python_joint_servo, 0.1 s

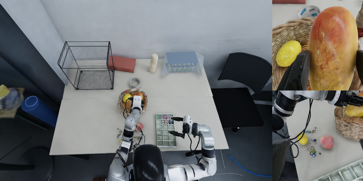R joints -16 -67 -31 -13 60 55 73, 240 -162 238, 30 92 -26, 90 -36 -25, 82. L joints -67 -5 3 6 -16 72 24, 444 10 159, 86 -15 -48, -17 -99 1, 46. Camera 23 56 1056, 48 -3 -88, -4 -100 1
right.servo_j([-0.277, -1.172, -0.544, -0.221, 1.042, 0.959, 1.279])
right.gripper.move(0.082)
left.servo_j([-1.172, -0.082, 0.047, 0.107, -0.285, 1.259, 0.414])
left.gripper.move(0.046)

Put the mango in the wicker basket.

left.servo_j([-1.173, -0.104, 0.029, 0.312, -0.233, 1.052, 0.427])
left.gripper.move(0.034)
